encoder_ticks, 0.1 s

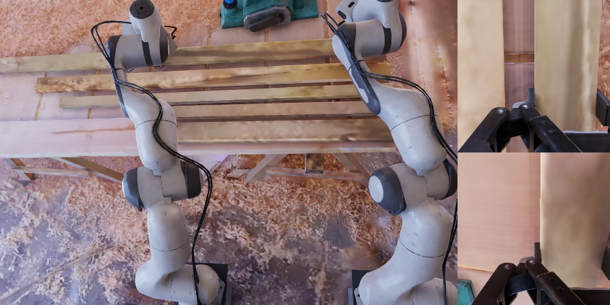R joints -4 41 22 -49 -10 101 -80, 778 -203 842, 20 11 -97, -98 -1 -20, 61. L joints -5 37 20 -55 -4 102 97, 771 457 839, 19 18 -97, 98 1 19, 61. Camera -5 -9 1986, 33 16 -93, 5 -99 -15
2005,2515,2298,1492,1931,3199,1139,61,1991,2474,2274,1423,2007,3213,3156,61

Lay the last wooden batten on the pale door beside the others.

2002,2493,2300,1461,1932,3202,1141,26,1992,2457,2271,1396,2001,3221,3162,25
